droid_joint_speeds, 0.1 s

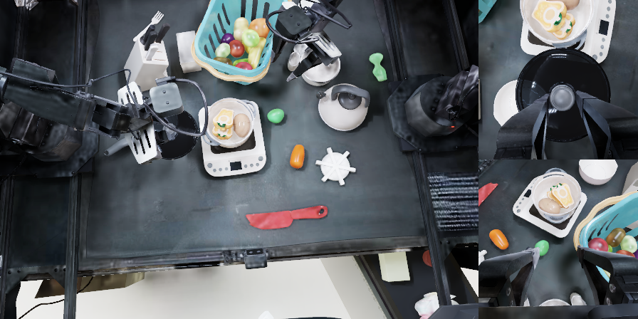R joints -30 -5 26 42 56 -83, 77 -86 168, -34 52 -79, 84 55 0, 48. L joints -18 -21 41 19 50 -43, -42 167 157, 13 -42 -90, -97 -26 -2, 26. Camera -266 26 828, 22 -1 -98, -7 -100 -1

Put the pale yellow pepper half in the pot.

[0.00, 0.00, 0.00, 0.00, 0.00, 0.00, 0.23, 0.12, 0.12, -0.05, -0.10, -0.08, 0.14, 0.83]
